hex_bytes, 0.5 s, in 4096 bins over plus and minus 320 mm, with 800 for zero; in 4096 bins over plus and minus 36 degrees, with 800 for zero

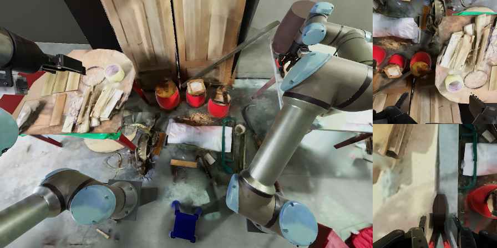R 567 721 656, -1 99 -14, -100 0 7, 40. L -365 339 322, 1 88 47, -100 -2 5, 88. Camera 1292, -3 92 39, 100 4 0

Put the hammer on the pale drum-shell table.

8C88CC5C77E75898FD8B9800800800800800800000
